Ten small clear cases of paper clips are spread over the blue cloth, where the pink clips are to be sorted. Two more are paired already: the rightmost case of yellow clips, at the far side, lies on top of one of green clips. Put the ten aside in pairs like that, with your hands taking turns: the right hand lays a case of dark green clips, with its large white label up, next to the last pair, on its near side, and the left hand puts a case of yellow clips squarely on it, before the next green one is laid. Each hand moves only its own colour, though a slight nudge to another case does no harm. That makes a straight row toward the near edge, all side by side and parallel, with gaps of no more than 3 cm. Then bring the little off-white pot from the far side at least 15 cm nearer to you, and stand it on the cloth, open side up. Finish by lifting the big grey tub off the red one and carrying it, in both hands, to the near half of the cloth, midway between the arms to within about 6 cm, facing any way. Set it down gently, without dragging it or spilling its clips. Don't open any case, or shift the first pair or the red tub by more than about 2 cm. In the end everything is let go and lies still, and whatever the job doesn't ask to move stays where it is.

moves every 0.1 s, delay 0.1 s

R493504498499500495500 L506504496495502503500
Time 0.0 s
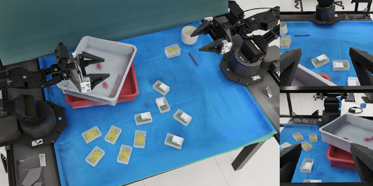C555 R554683439406502465465497594068 L472688412594507533533500406067

R487507496498501489500 L513508492490503505500
R476514494495502480500 L523515482481506510500
R469519492493504474500 L530518474474507514500
R464529492491507466500 L533527464469505520500
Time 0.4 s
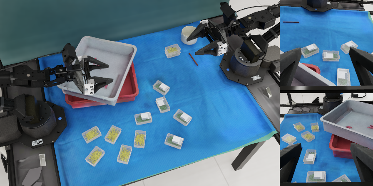C555 R549688437408518465466505594068 L477694408594521527530488405067

R462534493491510463500 L533533458467504525500
R464538495492513462500 L528537454471500529500
R467539497494513464500 L524536454476497530500
R472538499496514466500 L517536457484494530500
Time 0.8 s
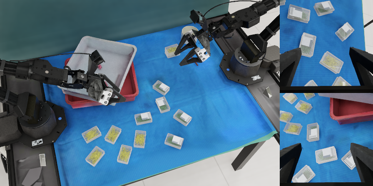C555 R537703433422556472485527595068 L487709394581558508537459417067

R475538501496517466500 L513536458487490530500
R479538502497518468500 L508538457493485531500
R482539504498519468500 L504539456498481531500
R485540506500520469500 L500539456508475528500
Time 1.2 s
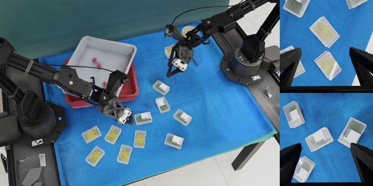C555 R530720433450585483518530594068 L490725378551586506566465433067

R488541507502521468500 L497539456517470525500
R492537507503520471500 L496531461524471515500
R495533507504519474500 L496523466528474506500
R497521506504515481500 L498510477523481499500
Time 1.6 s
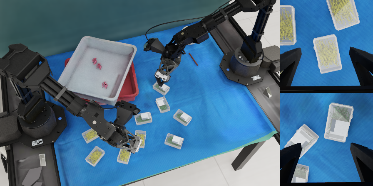C555 R527737434485599495550512586068 L488741363517592535592498461067

R498512506503512487500 L499502484518488496500
R497501503502507495500 L502495493510494495500
R496494503501503499500 L503492498505497497500
R495491502 L504490500501499497500
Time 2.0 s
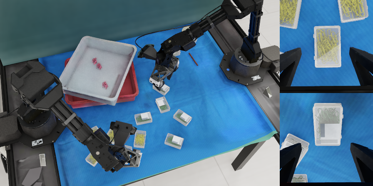C555 R527744436501600500561499579068 L487745357511583554597503475067

R495490502 L504490501
R495490502499501503500 L504491500
R495490502499501503500 L504491500
R495491501 L503492501
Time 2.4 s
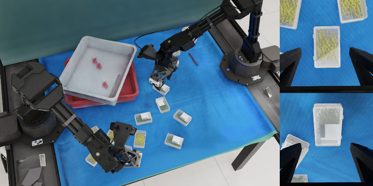C555 R527744436502600500561499579068 L487745357512583555597503475067

R497492501 L502493500
R498494500 L502493499
R499497500 L501496500
hold
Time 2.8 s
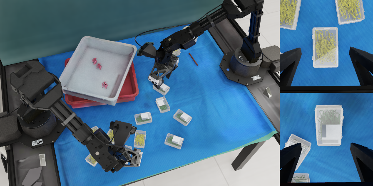C555 R526742436500600500561500579068 L487743357513583555597501475067

hold
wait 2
R503516503501501498500 L498514504501499502500
R507532506501501497500 L496527509502499503500
R508543507501501496500 L496535511502499503500
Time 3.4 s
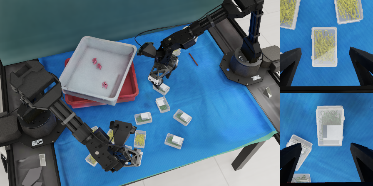C555 R526743436499600499562501579068 L488744357513583554597501475067

R508545507501501497500 L496538512503499503500
R507538504 L496532511502499503500
R507530502 L495527509502499503500
R506519502501500498466 L495519508502499503466
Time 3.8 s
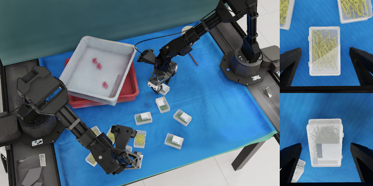C555 R526755438500600500563500578068 L488753358513583555597501476067

R506513502501500497466 L495513507502499503466
R506509502501500497478 L495510507502499503478
R506509502501500497492 L495509507501499502492
R506508501501500498492 L495509507501499502492
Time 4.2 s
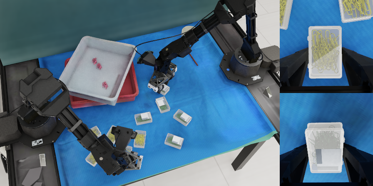C555 R526757438500600500563500578041 L488755358512583555597502476041

R506508501501500498492 L495508507502499503492
R503495501501500499490 L497494506501500501490
R500482501500500500490 L500480504500500500490
R505474508501494500490 L489472513500504500490
R509470514501489500490 L478469523500508501490
R517476527502480499490 L463473537501514501490
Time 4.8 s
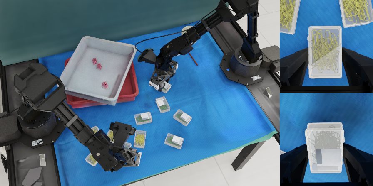C555 R527752439501600500559499581041 L486749361514582555596502473041

R525484537502473498490 L454477546501519501490
R531486547503465498490 L447479552501522500490
R535486552504460498490 L445480555501523500490
R536486552505459498490 L449486551501522501490
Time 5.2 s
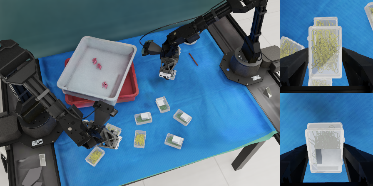C555 R535745452501600503524496597041 L470739376527582550587501451041

R536487551504460499490 L454493546501519501490
R531493543504466499490 L470506530501513501490
R526499536503473500490 L484516517501507500490
R516510522502483500490 L493516507502504501490
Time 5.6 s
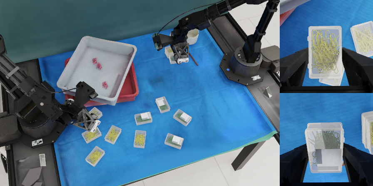C555 R545740469498600509477491597041 L456736389538582543576500435041

R508516513501490500490 L496510504
R504514505500495500490 L497506503
R503510502 L497505502
R503507500 L497505502
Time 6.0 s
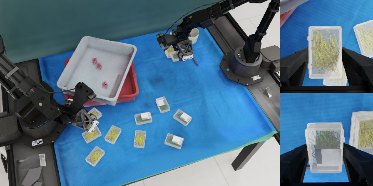C555 R547743474494599510465489593041 L456738390540581543574499433041

R504507499 L497505502
R505506500 L498504501
R504506500 L499503501
R503504500 L499502500
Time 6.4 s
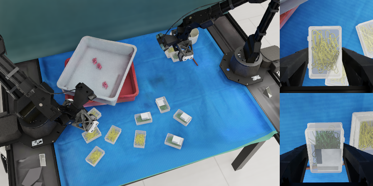C555 R547744474495599510465489593041 L455738390539581544574501433041

R502503500
hold
hold
hold
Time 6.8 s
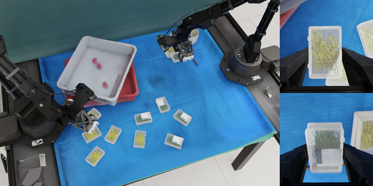C555 R548744474496599510465490593041 L455739390538581544574502433041

hold
R502509504 L502487499
R503518508500502500490 L505474498499500499490
R503527507 L512453498
R501529505 L517439499497501498490
R501525502 L527443503498501499490
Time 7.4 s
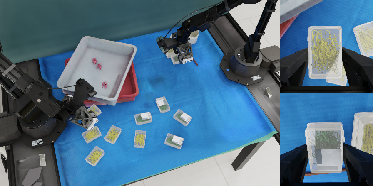C555 R549751476496599509466490593041 L457729390538581544572503431041

R500520500 L536452505498501499490
R500511500500501501514 L547467507498502499490
R500505500500501501509 L554477509498504498490
R501503499500501500505 L558489518498505498490
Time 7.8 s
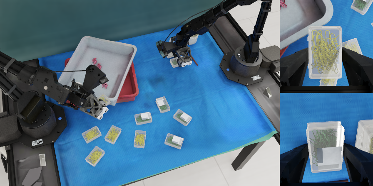C555 R548756477495599510465489593047 L468716393538582542570505429041

R503504496 L558495526498506497490
R499490497500501501500 L560501539498506497490
R495475497500501502500 L561503546498507496490
R506467489500503501500 L559504553498507496490
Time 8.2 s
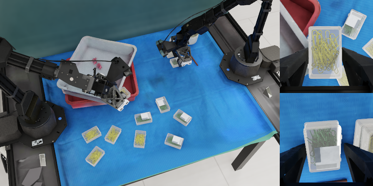C555 R548755477495599510466489593050 L487717403540583538563505422041

R515464482499505501500 L558503555498507495490
R529474466498510501506 L557503557498507495490
R542485455498514500506 L556503558498507495490
R544491446498516500510 L555503559498507495490
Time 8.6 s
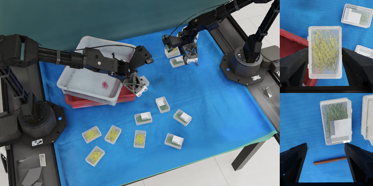C555 R556745470495599509476490597053 L505724422543584532553505416041

R543492443497517499506 L554502561499507494490
R534492442497518499510 L553501562499506494490
R525490442497518500507 L552499563499506493490
R516493443497518499500 L551498564499506494490
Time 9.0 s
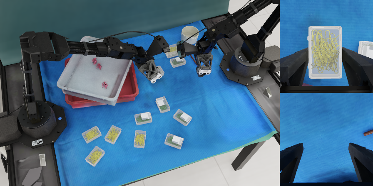C555 R569742451497600507500493600064 L521731442545585526543505410041

R511495444498517499500 L550497565500506494490
R498493443498518499500 L546500561500505494490
R490492442497518500500 L542502557500505494490
R478490442497519501500 L529500540501503494490
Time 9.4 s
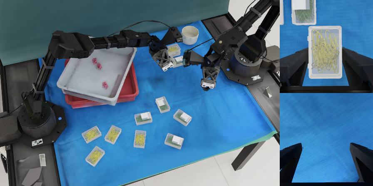C555 R573740432500600504524496597066 L536739462547586520534503406041

R470490442497520501500 L519495525502501493490
R460490443498519501500 L513484513502500493490
R453490445498518501500 L511477509502500493490
R452495452498517501500 L509472509503500493490
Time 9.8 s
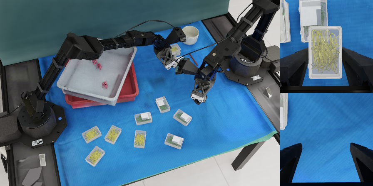C555 R562738412500600501548499588066 L540746469547586518532502405041

R454500458499515501500 L508472508503500493490
R467509470499510501500 L507473509502499493490
R479514480499506501500 L507473508502499494490
R489509490499503501500 L505474508502499495490
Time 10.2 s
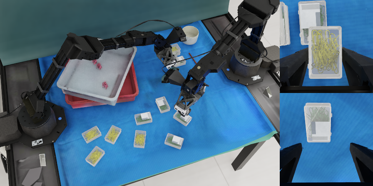C555 R549741400501600501561498579066 L541745469549585517532501405041

R494501493 L504479506502499496490
R495496495 L503483503502500497490
R496494496 L503488500
R497494496 L502493500
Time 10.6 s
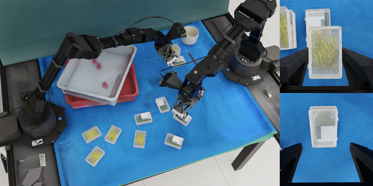C555 R548743399502600501562498578066 L542741471551584519532502405041

R496494496 L501497500
R497495497
R499496498
R500497499
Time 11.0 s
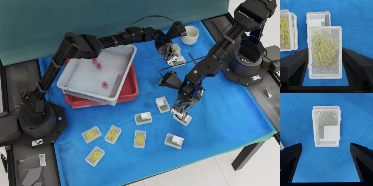C555 R547743398501600500563499578066 L542740471552583520532502405041

R500498499
R500498499
R500498499
hold
hold
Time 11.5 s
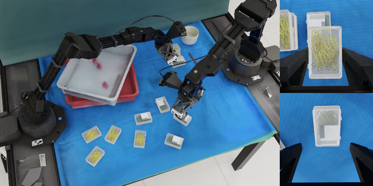C555 R547742398501600500563500578066 L542740471552583520532502405041

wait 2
L508511505497499504490
L516521511495498508490
L517538513494498510490
L514547512494498511490
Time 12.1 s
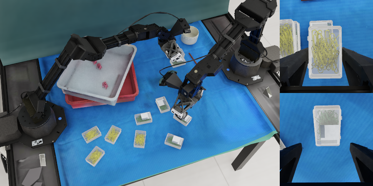C555 R547742398500600500563500578066 L546739474549585518533501406041

R503516504501500499500 L507541506496499508490
R505531507502500498500 L499535501497499506490
R506542508502501498500 L497528499498499503490
R505545508502501498500 L497526498498499503490
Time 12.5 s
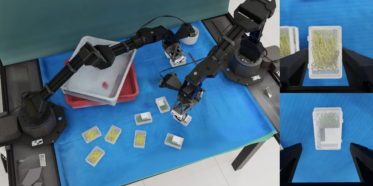C555 R547747398500600500563500578066 L549748477544589516534500406041

R504537507 L497524498498499503514
R503530507 L496524497497500503511
R503520507502500498467 L496520497498500503507
R503513507502500498467 L497519497498500503500
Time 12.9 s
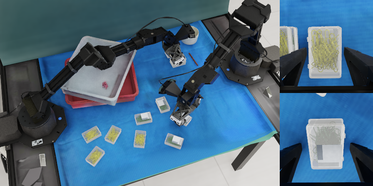C555 R547756398500600500563500578060 L549750477543589516534500406052

R503509507502500498479 L498501499499500501500
R503509507502501498492 L500483500500500500500
R503509507502501498493 L495465493500504500500
R503509507502500498493 L490453487500507500500
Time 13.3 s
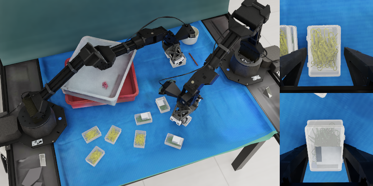C555 R547757398500600500563500578041 L548748476543589515533500406052

R501494505501500499490 L479455471499516500505
R499480503500500500490 L469466460499523500505
R507474512500495500490 L460477447499529500508
R515472521501491500490 L454481440499533499506
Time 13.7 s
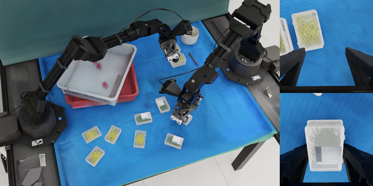C555 R548754399501600500562499578041 L541734466545589505510501400057

R526480539502483499490 L452484436498535500509
R534486552503476498490 L451485434497535500506
R532489563503472498490 L451489432497535501500
R529490567503470498490 L450491430497536501500
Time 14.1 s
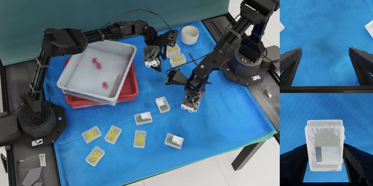C555 R557747412501600502541497591041 L526727445544589486466502406066

R520491570503470498490 L450493428497537502500
R513492570504471498490 L450494428496537502500
R502492570504472499490 L448498428496538502500
R495493570504472499490 L447500429496538503500
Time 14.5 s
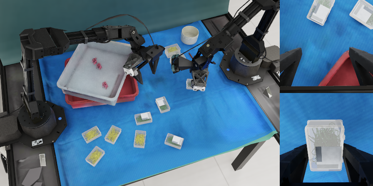C555 R562742435499600506502494600041 L509722423534589469427503432066

R487498563503475498490 L447504429497538504500
R482503557503478498490 L447506429497538504500
R486511538502486499490 L446511430497538504500
R488516523501492501490 L445514432497538504500
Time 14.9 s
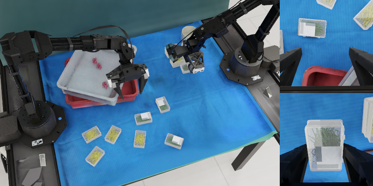C555 R557741456498600509471490595041 L493720399516589457404504473066

R494513509500496501490 L445520434498538505500
R499509504 L446523436498537505500
R502506502 L448529441499534505500
R503506502 L450533446499532506500
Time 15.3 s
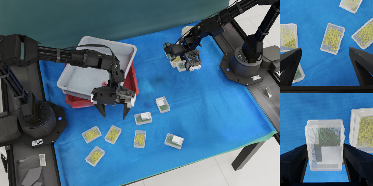C555 R553743460494599509466489594041 L477723377496589455402505519066

R503506502 L455542452499528507500
R503504502 L458549457500526507500
R502503501 L470547471500517506500
L481540483500510505500
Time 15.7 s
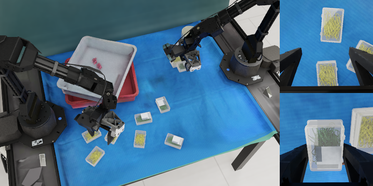C555 R554744460495599509466490593041 L465734360481589459414506551066

L487527494500503506500
L488519497500501507500
L487514498500500507500
L487512498500500507500
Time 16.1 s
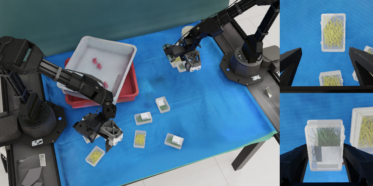C555 R554745460496599509466490593041 L465739358481590460417507555066

L487512498500501507500
L487512498500501507500
L490509499500501506500
L493505499500500504500
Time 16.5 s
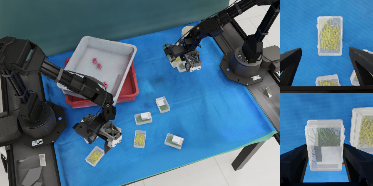C555 R554745460496599509466490593041 L463741357477589460417504556066

L496502500
L498501500
hold
hold
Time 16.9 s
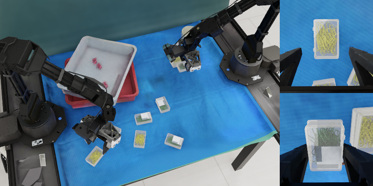C555 R554745460496599509466490593041 L462742357475588460417502556066

hold
L498510498
L497520495
L496527494
L497529495
L498525497
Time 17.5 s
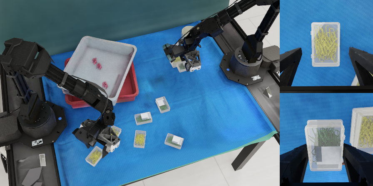C555 R554745460496599509466490593041 L460749356475588460417501556066

L499520498
R502510503 L500511499500500499467
R503520505 L500505500500500499467
R503527505 L500501500500500499479
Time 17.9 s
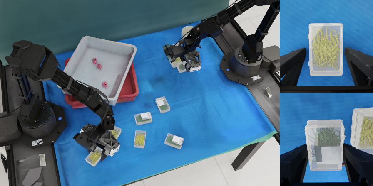C555 R554746460496599509466490593041 L460755355475588460417501555048

R501529503 L500501500500500499492
R501524501 L499500500500501499492
R501519501 L500500500500501499492
R501511500500500500514 L503487500500500498490
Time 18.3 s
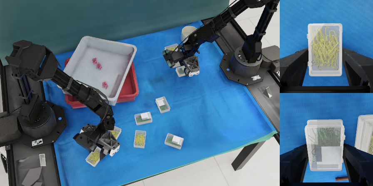C555 R555755461496599509465490593041 L460755355475588460417501555041

R501506500500500500509 L507475499499500496490
R501504500500500500505 L512459505499496496490
R503504497 L517450512500492497490
R499490496500500501500 L528455526500483497490
